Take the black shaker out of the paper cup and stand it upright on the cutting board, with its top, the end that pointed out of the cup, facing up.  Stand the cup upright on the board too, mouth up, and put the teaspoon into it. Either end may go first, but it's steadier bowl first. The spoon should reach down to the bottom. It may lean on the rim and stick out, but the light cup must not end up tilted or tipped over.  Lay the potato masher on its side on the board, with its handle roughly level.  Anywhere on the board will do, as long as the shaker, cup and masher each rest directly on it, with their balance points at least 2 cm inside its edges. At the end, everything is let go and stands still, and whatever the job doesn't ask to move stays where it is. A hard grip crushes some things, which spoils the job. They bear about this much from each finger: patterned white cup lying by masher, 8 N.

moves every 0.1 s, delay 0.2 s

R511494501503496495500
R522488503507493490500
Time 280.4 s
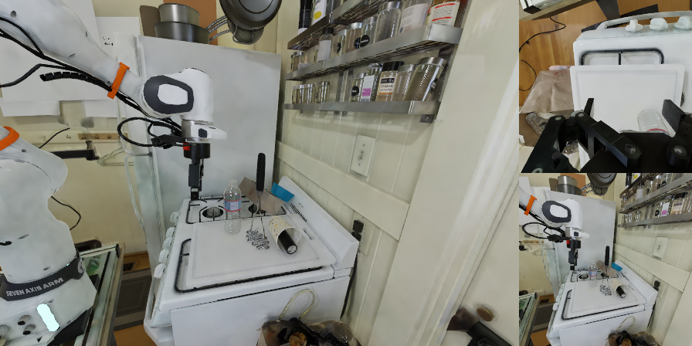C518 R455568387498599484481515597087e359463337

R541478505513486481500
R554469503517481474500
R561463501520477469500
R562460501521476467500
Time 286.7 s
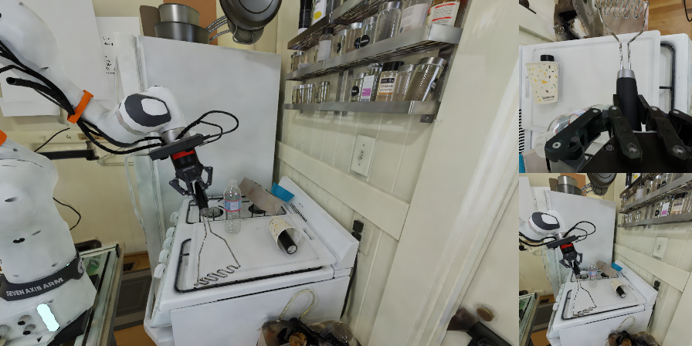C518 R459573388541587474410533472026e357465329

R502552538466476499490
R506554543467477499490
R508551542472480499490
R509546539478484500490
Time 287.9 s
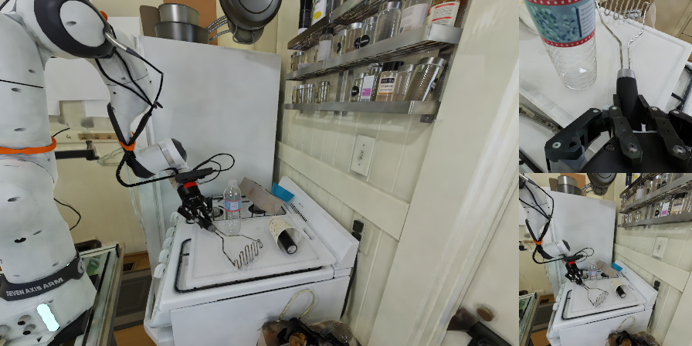C518 R457602404557563447433498426026e397466368

R501497499
R501498497
R501498497
R500499497
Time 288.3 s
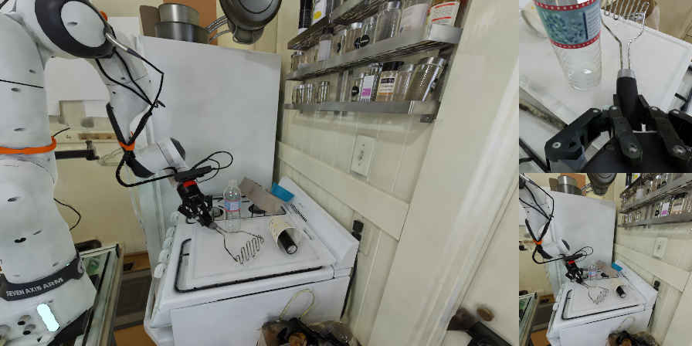C518 R457601405559562448434500425026e396466368

R500499498
R499500498
R499500499
R499501499
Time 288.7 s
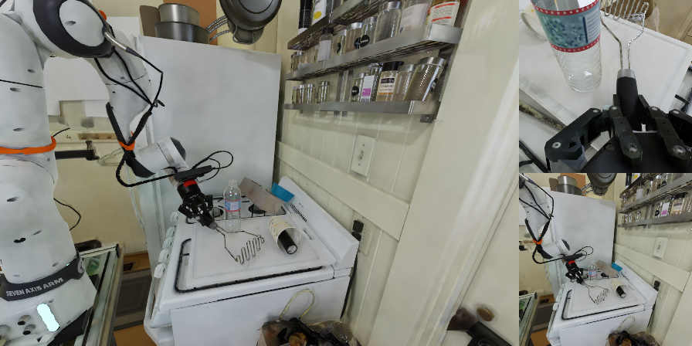C518 R458600405559561448434501425026e396466368

hold
hold
hold
hold
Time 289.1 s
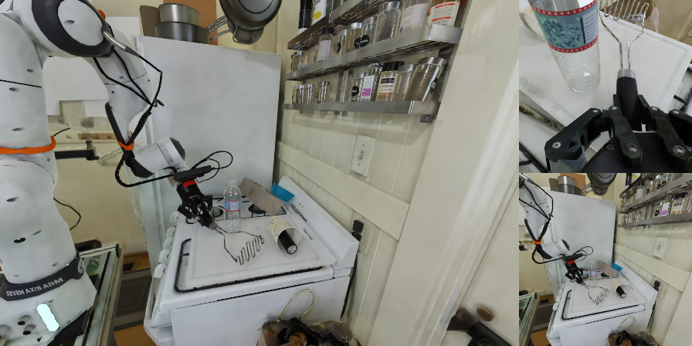C518 R458600404560561448434500425026e396466368

R500507501499500500490
R500512502497500500490
R500518502496500500490
R499523502494501499490
R499520503495502499490
R500516506496502499490
R500510507
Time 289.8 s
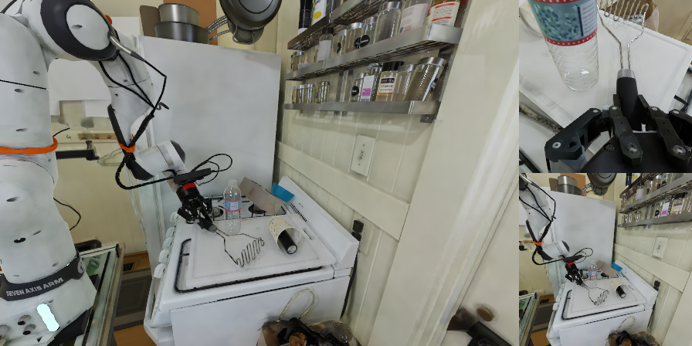C518 R458603403560560447435498424026e398467369

R501506507
R501504506498501499538
R501503505499501499538
R500504504499501499538
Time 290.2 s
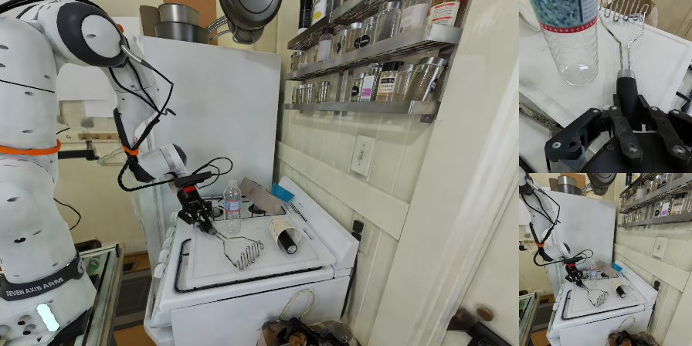C518 R457606403560559445434497425026e401469372

R500505503499500500530
R499506501500500501522
R500505499500500501513
R501503498
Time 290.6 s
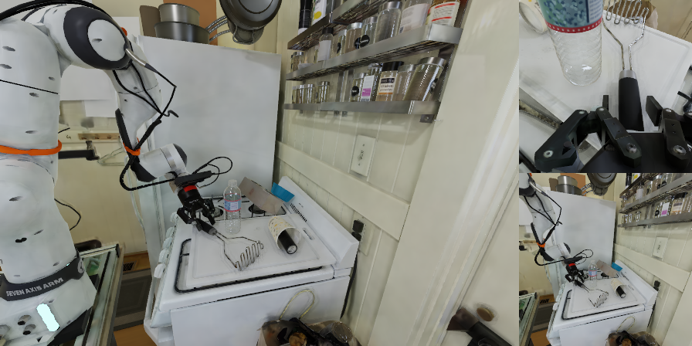C518 R458605405560557445434497425055e402469373

R501501499
hold
hold
hold
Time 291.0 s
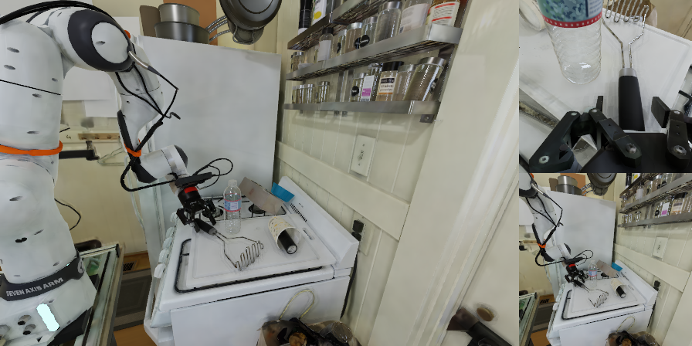C518 R458606404560557444434497425064e403470374

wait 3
R495491504
R490482508
R484468512502501501500
R479456512503501503500
R484445493512503509500
R491439472521505515500
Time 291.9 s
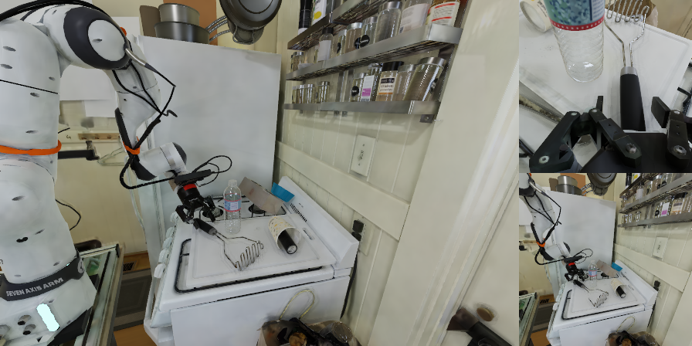C518 R456603407560559445433498425064e399468372

R502440455530506519500
R512441443534506520500
R519449442537506519500
R521460446538505519500
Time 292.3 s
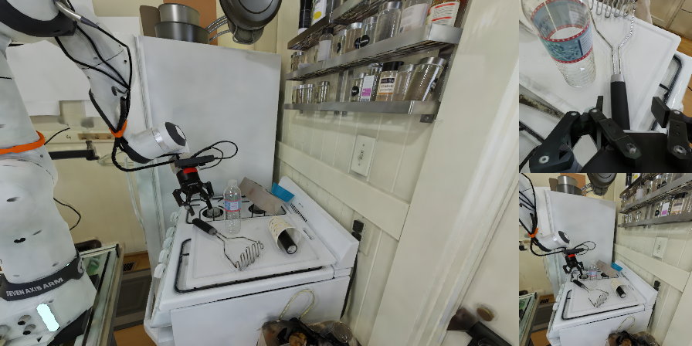C518 R454590405544577454428500431064e383462355

R527474453538505520490
R532485460538506521490
R542495467537506521492
R551502473537506521500
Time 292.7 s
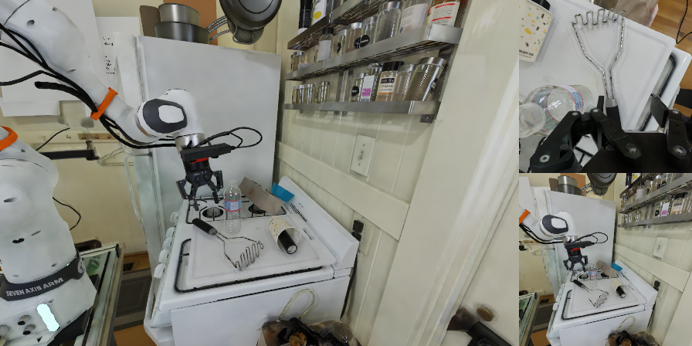C518 R464576389522596485421509440058e366462332

R563509478536506522500
R575515481534506522500
R584523483531505522500
R587528486526503520500
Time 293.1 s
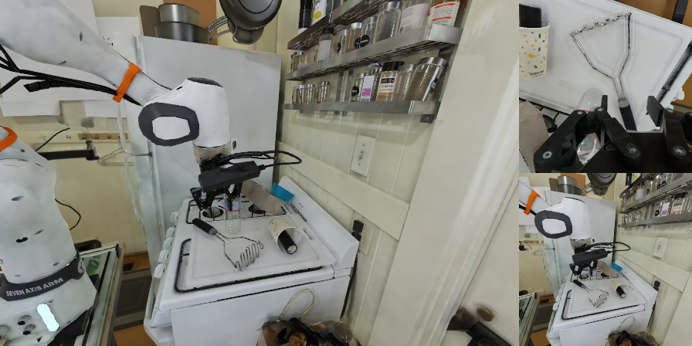C518 R477575378501597526413514452054e375462326

R573525493516500513500
R576534496514498513500
R577542498517498515500
R584545496522500517500
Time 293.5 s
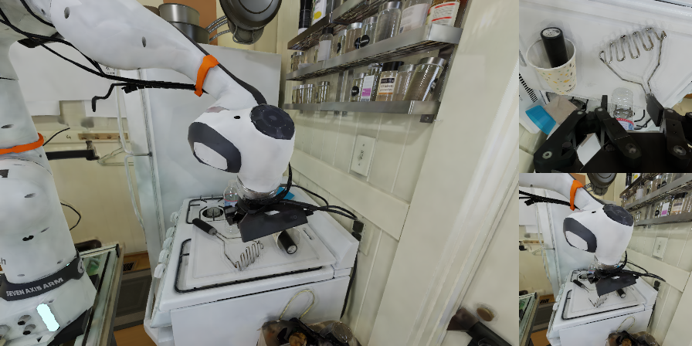C518 R497578372488583555407511464054e402464342

R589550492524500517500
R577548494522499514500
R564542499519498512500
R541526505514496507500
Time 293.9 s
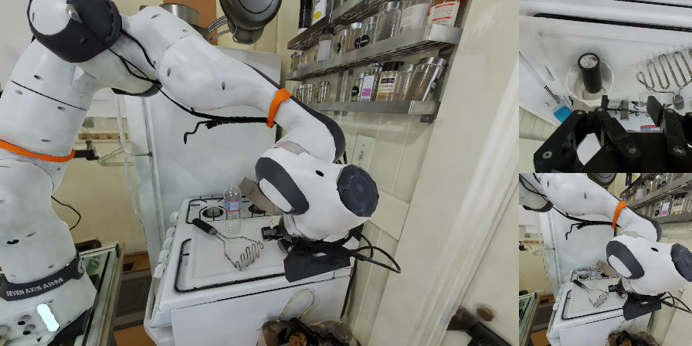C518 R519587370481569570404503471054e432481356

R525509509509496504500
R514497511506497503500
R509490511506498502500
R505489510506499501500
